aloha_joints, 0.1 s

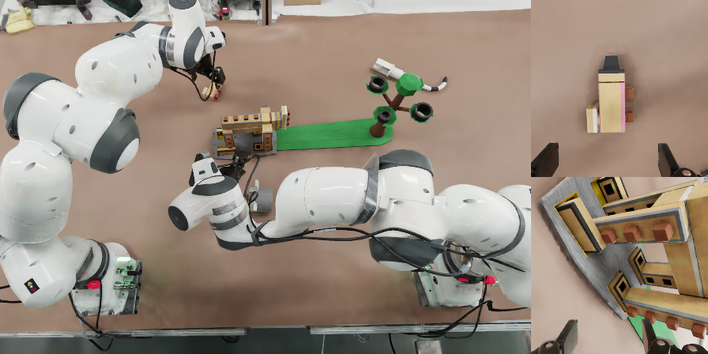R joints 81 53 -3 -73 -45 99 41, 305 87 86, 66 -40 -63, 54 -34 77, 60. L joints -54 39 31 -96 -22 132 9, 611 228 93, -1 0 -100, -38 -93 0, 86. Camera -94 18 1032, 35 1 -94, -1 -100 -1
[-0.941, 0.676, 0.544, -1.675, -0.379, 2.304, 0.149, 1.00, 1.411, 0.920, -0.055, -1.273, -0.792, 1.727, 0.720, 0.70]

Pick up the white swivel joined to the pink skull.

[-0.924, 0.713, 0.536, -1.631, -0.389, 2.297, 0.153, 1.00, 1.411, 0.920, -0.055, -1.273, -0.792, 1.727, 0.720, 0.69]
